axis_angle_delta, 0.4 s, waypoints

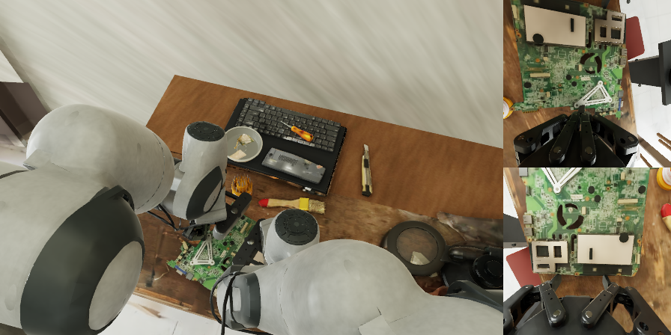R 319 -7 26, 0 3 -100, 96 -29 -1, 89. L 382 201 46, -22 6 -97, -93 28 23, 2. Camera 71 -8 941, 51 13 -85, 26 -97 0

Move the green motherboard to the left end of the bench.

right position: 1.5 7.4 0.3; rotation: 0.16 -0.14 0.98 4.5; gripper: 8.9
left position: -0.5 5.4 0.0; rotation: -0.14 0.05 0.99 3.9; gripper: 0.2
